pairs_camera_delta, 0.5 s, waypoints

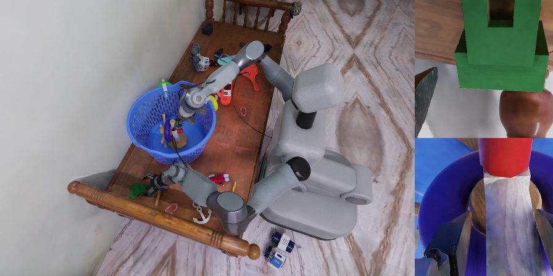R -196 -64 1220, -49 44 76, -3 86 -52, 42. L -349 270 1133, -77 36 52, 12 89 -44, 81. Camera 1180, 0 -51 -86

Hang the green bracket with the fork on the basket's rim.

R: position x=+0 y=+0 z=+0 rotation rx=+0.0 ry=+0.0 rz=+0.1 | L: position x=-19 y=+10 z=+14 rotation rx=+0.1 ry=+0.2 rz=-0.1 grip=+1
